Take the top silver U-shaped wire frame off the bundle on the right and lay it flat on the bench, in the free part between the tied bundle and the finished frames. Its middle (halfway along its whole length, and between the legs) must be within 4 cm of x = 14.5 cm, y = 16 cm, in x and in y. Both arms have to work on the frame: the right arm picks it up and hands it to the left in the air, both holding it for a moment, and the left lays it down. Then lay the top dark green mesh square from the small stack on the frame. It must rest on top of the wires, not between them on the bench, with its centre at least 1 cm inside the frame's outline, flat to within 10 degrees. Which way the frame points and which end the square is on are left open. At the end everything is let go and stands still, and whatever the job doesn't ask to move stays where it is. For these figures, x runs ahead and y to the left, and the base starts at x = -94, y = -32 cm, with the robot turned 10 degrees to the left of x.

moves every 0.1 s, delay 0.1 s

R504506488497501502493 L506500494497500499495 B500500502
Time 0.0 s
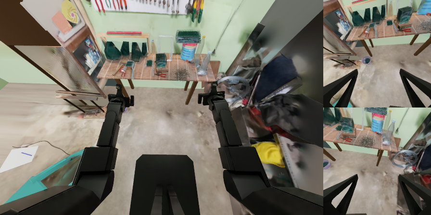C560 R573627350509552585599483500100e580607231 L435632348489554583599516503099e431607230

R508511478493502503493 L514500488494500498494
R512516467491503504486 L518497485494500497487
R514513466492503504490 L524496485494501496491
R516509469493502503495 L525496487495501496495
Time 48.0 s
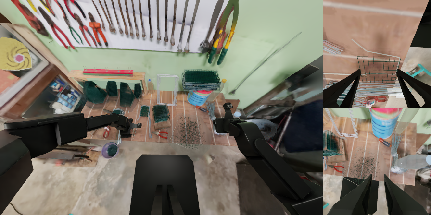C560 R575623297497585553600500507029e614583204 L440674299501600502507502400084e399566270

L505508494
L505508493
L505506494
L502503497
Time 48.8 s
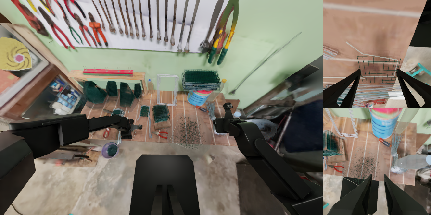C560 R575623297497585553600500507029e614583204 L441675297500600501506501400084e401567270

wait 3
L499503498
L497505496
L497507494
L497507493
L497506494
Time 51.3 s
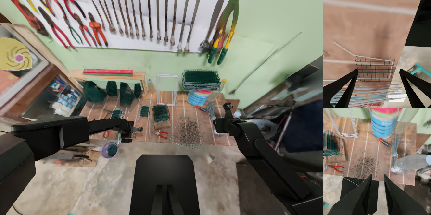C560 R575623297497585553600500507029e614583204 L441676293499600499507499400098e400567269

L492449509503500499500
L496444508503501499500
L499450506503501498500
L499459506503501498500
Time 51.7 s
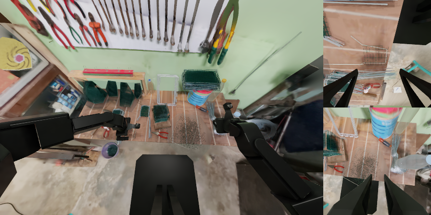C560 R575623297497585553600500507029e614583204 L440660293499600499507499400098e391559266

L498476504
L497487504
L495492504
L494493504
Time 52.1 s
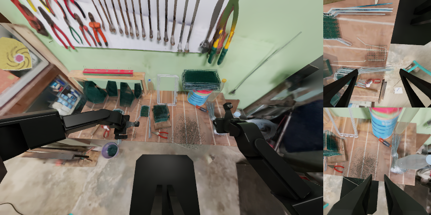C560 R575623297497585553600500507029e614583204 L441653294500600500506500400098e388555266

L494493505
L494495504
L497497502
hold
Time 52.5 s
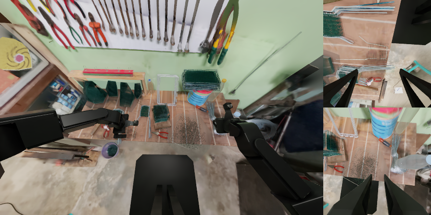C560 R575623297497585553600500507029e614583204 L440652295500600501506501400098e387554265

hold
hold
hold
hold
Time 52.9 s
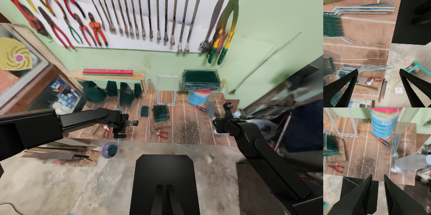C560 R575623297497585553600500507029e614583204 L440651295500600501506501400098e387554265

hold
hold
hold
hold
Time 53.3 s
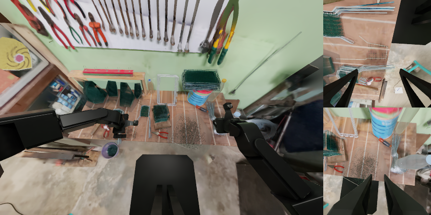C560 R575623297497585553600500507029e614583204 L439651295500600501506502400098e387554265

hold
hold
hold
hold
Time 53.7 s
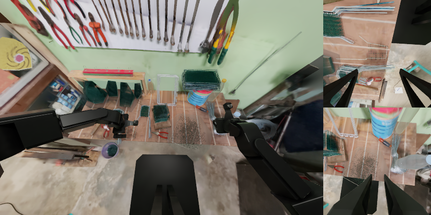C560 R575623297497585553600500507029e614583204 L439651295500600502506502400098e387554265

hold
hold
hold
hold
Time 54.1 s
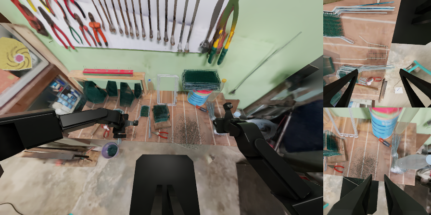C560 R575623297497585553600500507029e614583204 L439651295500600502506502400098e387554265

done
